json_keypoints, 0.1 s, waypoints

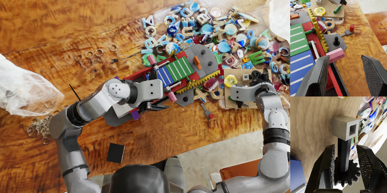R 381 -351 47, 72 -9 -69, 69 24 69, 26. L 273 -56 146, 5 -82 -57, -100 -7 1, 40. Camera 117 -2 846, 23 1 -97, 4 -100 0
{"right": {"points": [295.0, -339.7, 129.8, 365.5, -356.2, 31.3, 397.4, -345.2, 63.2]}, "left": {"points": [267.4, 43.0, 213.9, 243.4, -57.5, 145.8, 303.4, -53.6, 145.4]}}

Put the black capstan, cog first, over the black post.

{"right": {"points": [294.2, -340.9, 130.0, 364.9, -357.3, 31.8, 396.5, -347.0, 63.5]}, "left": {"points": [267.7, 45.6, 219.0, 246.2, -57.0, 153.4, 306.4, -52.3, 153.9]}}
